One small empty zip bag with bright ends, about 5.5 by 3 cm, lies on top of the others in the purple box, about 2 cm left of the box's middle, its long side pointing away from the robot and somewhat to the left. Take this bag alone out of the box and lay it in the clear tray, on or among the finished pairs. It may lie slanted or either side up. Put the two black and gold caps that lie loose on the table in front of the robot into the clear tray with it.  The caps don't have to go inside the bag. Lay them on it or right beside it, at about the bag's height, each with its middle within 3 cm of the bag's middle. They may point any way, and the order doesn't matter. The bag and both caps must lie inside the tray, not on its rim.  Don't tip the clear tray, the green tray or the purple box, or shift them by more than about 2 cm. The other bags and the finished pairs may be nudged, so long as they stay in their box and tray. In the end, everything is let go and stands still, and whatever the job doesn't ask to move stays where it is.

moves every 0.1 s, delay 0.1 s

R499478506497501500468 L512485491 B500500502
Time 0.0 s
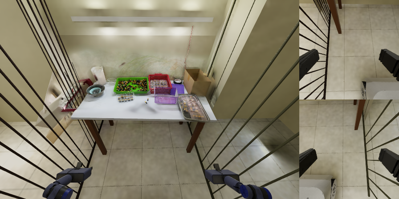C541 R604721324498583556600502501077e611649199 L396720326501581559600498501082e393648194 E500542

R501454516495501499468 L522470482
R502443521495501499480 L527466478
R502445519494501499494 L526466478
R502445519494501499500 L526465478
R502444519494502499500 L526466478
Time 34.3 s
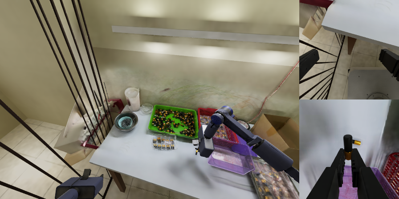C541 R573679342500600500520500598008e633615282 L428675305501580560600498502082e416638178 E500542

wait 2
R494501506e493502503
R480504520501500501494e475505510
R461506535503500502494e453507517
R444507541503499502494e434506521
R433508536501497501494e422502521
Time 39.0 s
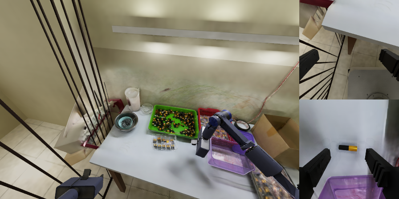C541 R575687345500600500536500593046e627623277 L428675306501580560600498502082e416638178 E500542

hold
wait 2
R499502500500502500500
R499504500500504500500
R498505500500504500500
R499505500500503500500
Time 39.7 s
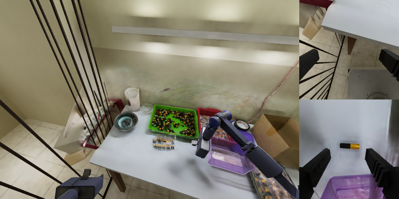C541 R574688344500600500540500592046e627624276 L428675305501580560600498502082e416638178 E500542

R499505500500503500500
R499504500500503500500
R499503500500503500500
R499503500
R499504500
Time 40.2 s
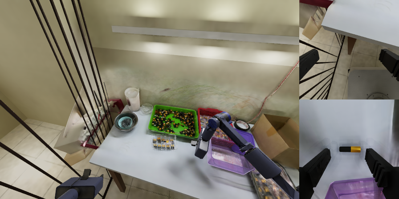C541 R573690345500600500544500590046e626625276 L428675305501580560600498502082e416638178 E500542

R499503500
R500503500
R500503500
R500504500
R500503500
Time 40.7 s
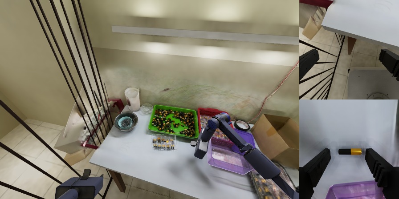C541 R573691345500600500545500589046e626625276 L428675305501580560600498502082e416638178 E500542

R500502500
R500503500
R500503500
R500503500
R500502500500500500460
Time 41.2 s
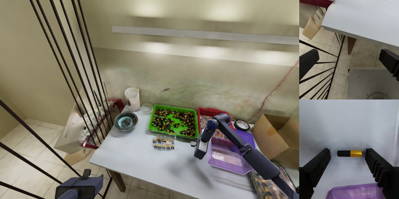C541 R573692345500600500545500589040e626625275 L428675305501580560600498502082e416638178 E500542

R500500500500500500460
R500500500500500500467
R500501500500500500472
R500500500500500500472
R500500500500500500472
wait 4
R499495500
R500490499
R497482501
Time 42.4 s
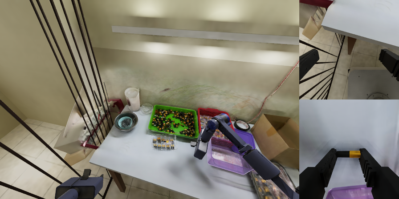C541 R573690344500600499544501590029e625625277 L428675305501580560600498502082e416638178 E500542

R495476502
R490473505
R485473506
R489484504
R496495501
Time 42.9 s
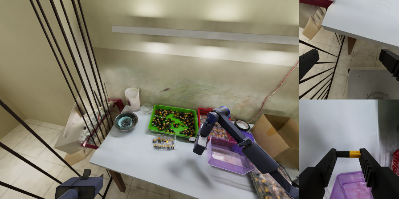C541 R568679347500600500544500590029e622622280 L428675305501580560600498502082e416638178 E500542

hold
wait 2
R493502505500498500490e492500504
R474507518500494501490e472498513
R450511529500488501490e449495521
R433511531500483501490e433490525
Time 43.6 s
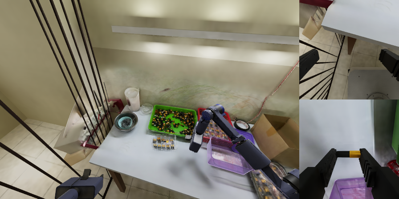C541 R559682353499600499536501593029e612621284 L428675305501580560600498502082e416638178 E500542

R428509524500481500490e430485522
R436506515500482499490e440484516
R457502507500487499490e461488509
R482500502500495500490e485495503
R496499500
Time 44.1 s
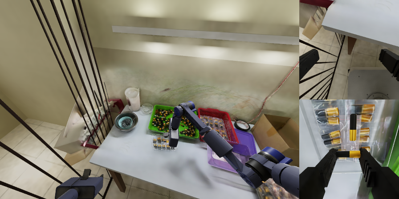C541 R532685359500600499511501599029e587615292 L428675305501580560600498502082e416638178 E500542

hold
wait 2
R500505500
R501509500
R501509500
R500508500
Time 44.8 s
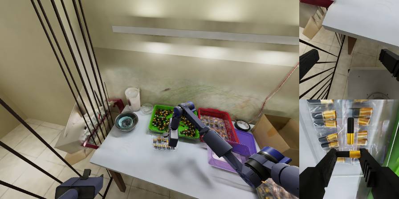C541 R533687360500600499511501599029e587615292 L428675305501580560600498502082e416638178 E500542

R500506500
R500504500
R500502500500500500514
R500500500500500500510
R500500500500500500507
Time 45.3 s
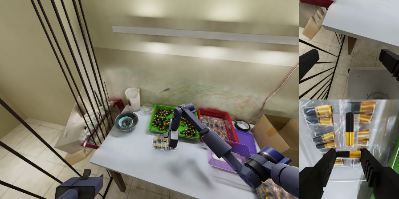C541 R534689360500600499512501599040e587615291 L428675305501580560600498502082e416638178 E500542

hold
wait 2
R500495499
R500490499
R500476500500500500516
R500464500500500500516
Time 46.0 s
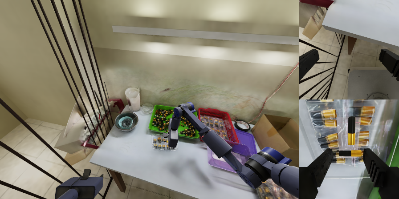C541 R533682359500600499511501599051e587615292 L428675305501580560600498502082e416638178 E500542

R500476501500500500507
R500494501
hold
hold
hold
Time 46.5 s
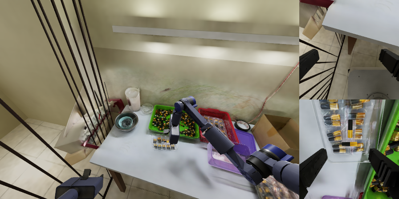C541 R533678360500600499511501599055e589613293 L428675305501580560600498502082e416638178 E500542

hold
R502480490500500500527
R504460482500500500527
R505454480500500500516
R505454480
R503474488
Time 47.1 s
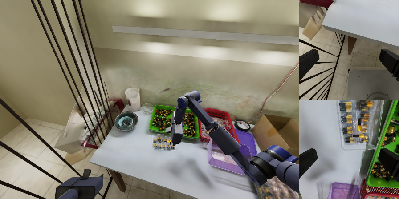C541 R535660351500600499511501599082e592614293 L428675305501580560600498502082e416638178 E500542

R501494497
hold
hold
hold
hold
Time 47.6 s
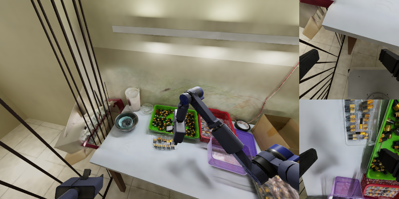C541 R535658351500600499511501599082e593613294 L428675305501580560600498502082e416638178 E500542

hold
hold
hold
hold
hold
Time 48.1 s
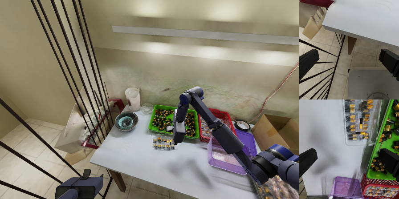C541 R535658351500600499511501599082e593613294 L428675305501580560600498502082e416638178 E500542

hold
hold
hold
hold
hold
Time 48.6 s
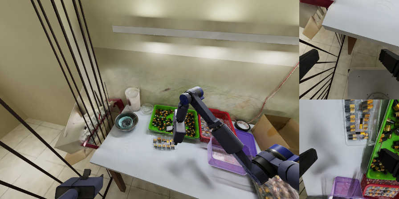C541 R535658351500600499511501599082e593613294 L428675305501580560600498502082e416638178 E500542

done
